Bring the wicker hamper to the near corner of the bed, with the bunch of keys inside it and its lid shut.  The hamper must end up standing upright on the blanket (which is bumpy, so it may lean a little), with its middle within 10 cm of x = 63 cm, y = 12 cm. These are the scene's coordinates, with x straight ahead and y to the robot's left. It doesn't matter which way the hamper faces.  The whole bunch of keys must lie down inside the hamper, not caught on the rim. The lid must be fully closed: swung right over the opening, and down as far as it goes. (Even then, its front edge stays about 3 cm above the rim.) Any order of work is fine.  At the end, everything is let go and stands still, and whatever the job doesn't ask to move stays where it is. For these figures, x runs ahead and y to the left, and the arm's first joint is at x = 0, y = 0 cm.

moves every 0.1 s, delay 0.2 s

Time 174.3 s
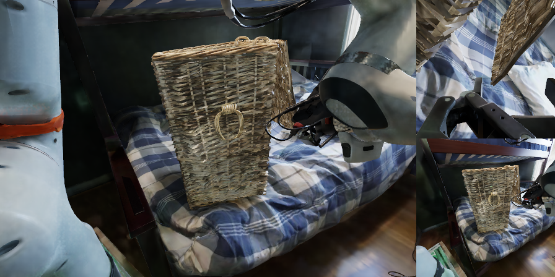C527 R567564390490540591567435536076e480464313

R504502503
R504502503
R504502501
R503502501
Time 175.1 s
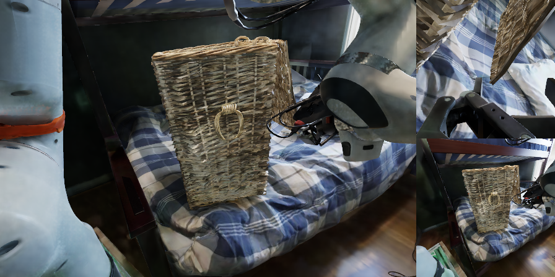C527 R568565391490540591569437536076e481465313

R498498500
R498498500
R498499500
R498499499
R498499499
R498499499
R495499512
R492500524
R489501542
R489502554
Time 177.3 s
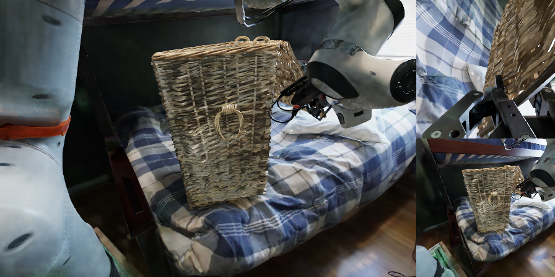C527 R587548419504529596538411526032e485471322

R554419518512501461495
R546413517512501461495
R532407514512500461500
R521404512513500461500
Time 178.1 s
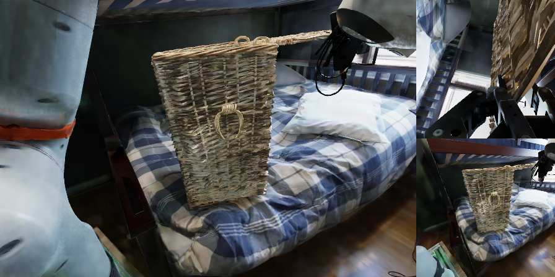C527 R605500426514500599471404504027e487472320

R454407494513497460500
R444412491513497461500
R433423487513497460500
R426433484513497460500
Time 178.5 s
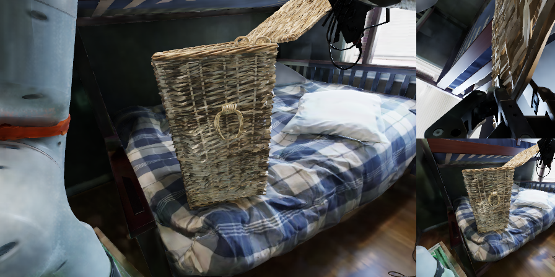C527 R594469426504482598433426489027e480466316

R420446481512498460500
R417455480512499460500
R413466478512499459500
R410474477512499459500
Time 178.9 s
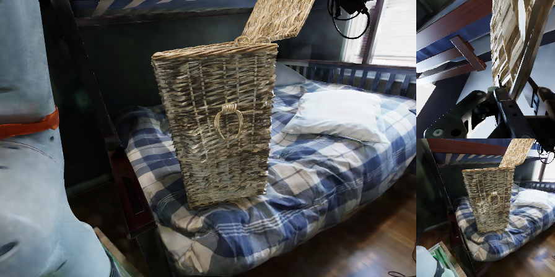C527 R574452422491472596411460480027e471460310

R407486476512499459500
R406495475511499459500
R403508474510498461500
R402517473509498462500
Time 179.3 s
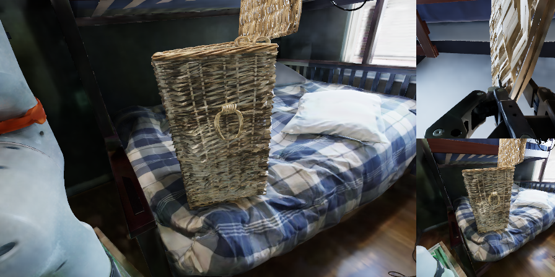C527 R550445417476468591403501474027e459455303

R401529472506495469500
R402538471504492476500
R406549470501491480510
R411557471499491482510
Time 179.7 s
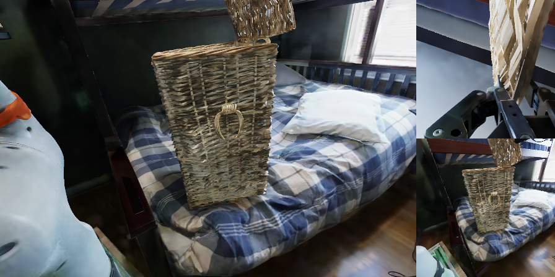C527 R526450411461472588409528469027e448452296

R421566472498492483513
R428571474497493483505
R442571477497494484511
R452567479498495485507
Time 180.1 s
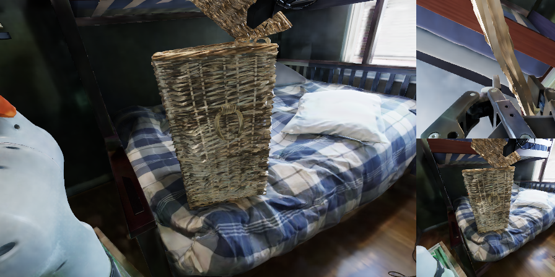C527 R501472404447486584421543457043e438452290

R464557483499496488515
R473548486499497489510
R481535489500499491508
R486525491501500492500
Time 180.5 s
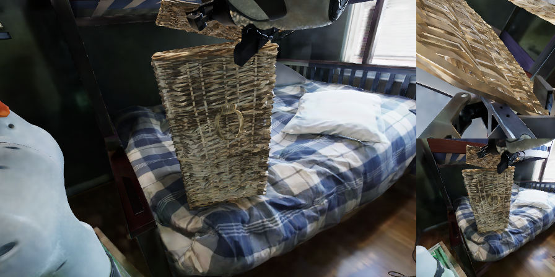C527 R492490400442496582427548451060e435452288

R490514493501500495500
R491508494501500497500
R492503495
R492502495
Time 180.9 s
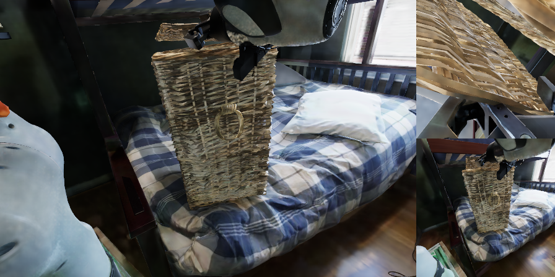C527 R490496399442499581430552451060e435452288

R492502495
R492502495
R492501495
R493500495
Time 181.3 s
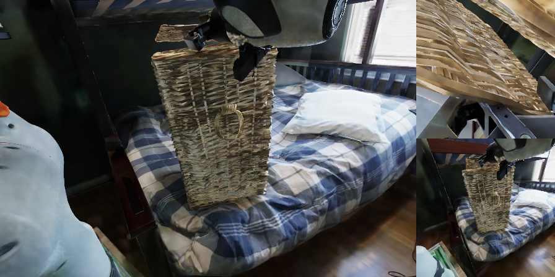C527 R490496399442499582431553451060e434452287

R494499496
R495499498
R498498499
R501496501
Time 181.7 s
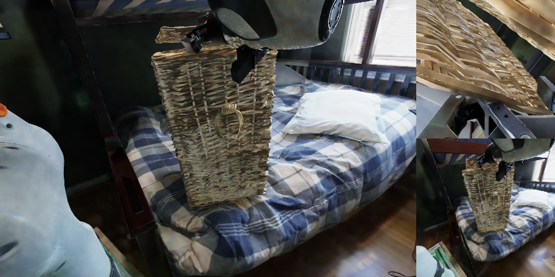C527 R488497398442500581431553451060e433452286

R503496502
R504496502
R504496502
R504496502
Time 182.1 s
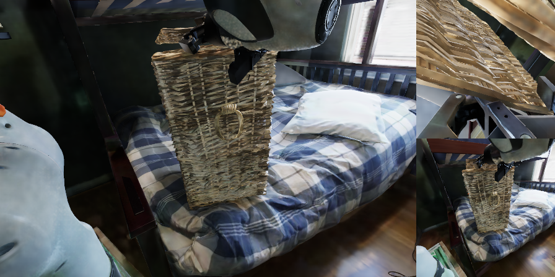C527 R487497397442499581431553451060e432452286

R504496502
R504497502
R504498502
R503499502
R503501502
R503501502
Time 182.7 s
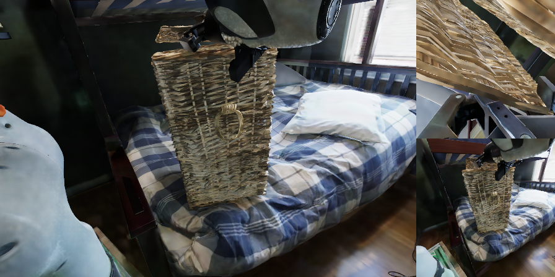C527 R488496398442499581431554451060e433452286

R503501502
R503501501
R503500501
hold
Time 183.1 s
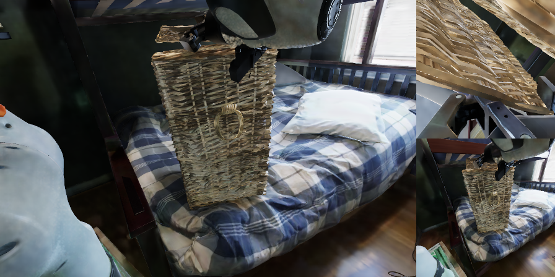C527 R488496398441499581431553451060e433452286

hold
R503499495
R505499490
R509500480
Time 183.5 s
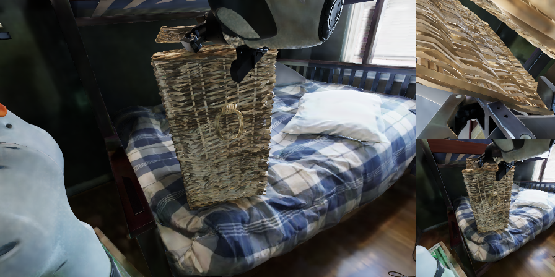C527 R489496398442499581431553451060e434452286

R511501472
R514502463
R515503460
R512503464
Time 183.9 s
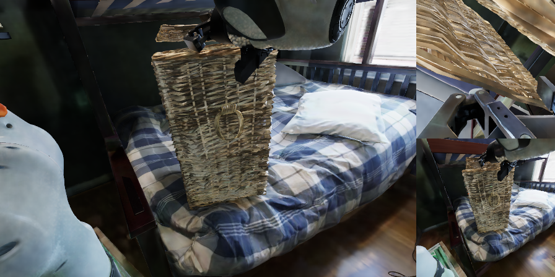C527 R493495391442497582430553452060e434452285

R509505469498499498529
R505507475497498498529
R504508478497498498526
R503508481497498498516
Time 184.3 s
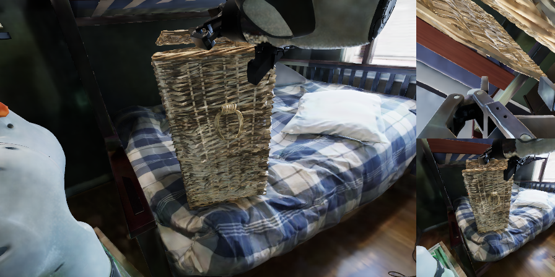C527 R497494383443497582430554453073e435452284

R502508483498499499506
R501508485
R500508486
R500508486498498499500
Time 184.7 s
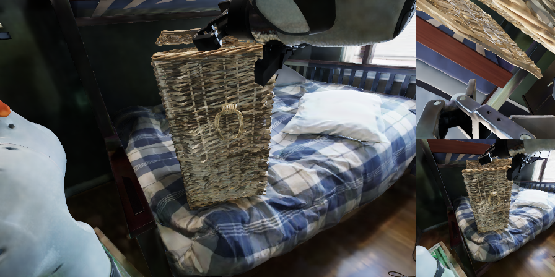C527 R499494379443497582430553453089e435452284

R500508486498498498500
R499508488498498498500e501500496
R498508491498499498500e500500496
R496507494498498498500
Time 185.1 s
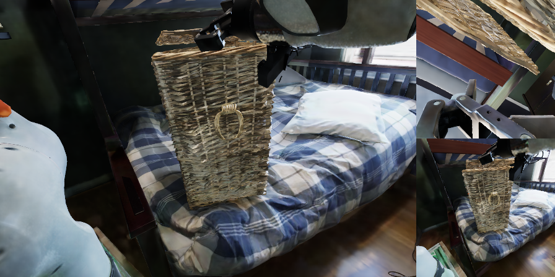C527 R500494376443497582429553453089e436452284

R494507497498498498500
R493507498498498498500
R494507498498498498500
R495506498
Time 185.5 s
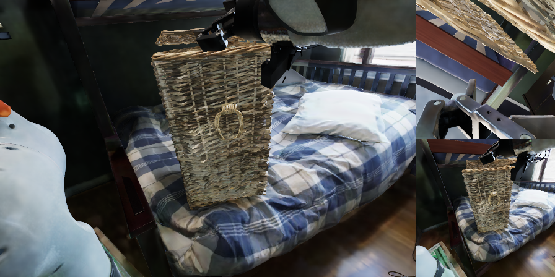C527 R500494375443498582430553453089e436452284

R497504498
R498502499
hold
hold
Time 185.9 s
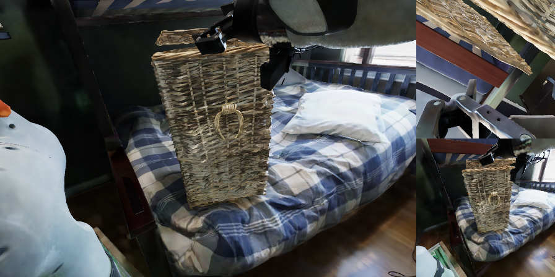C527 R499496375442499581431553451089e436452284

hold
hold
hold
hold
